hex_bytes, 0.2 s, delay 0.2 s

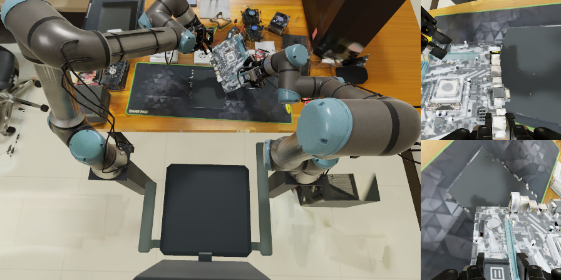R 161 939 648, -45 84 31, -40 -50 77, 41. L -3 902 759, 47 87 -14, -88 45 -16, 19. Camera 1066, 1 94 34, 100 -1 0

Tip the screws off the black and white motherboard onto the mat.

7F477B8258458748C6FD57F77CF88D76D8B17E8FEE
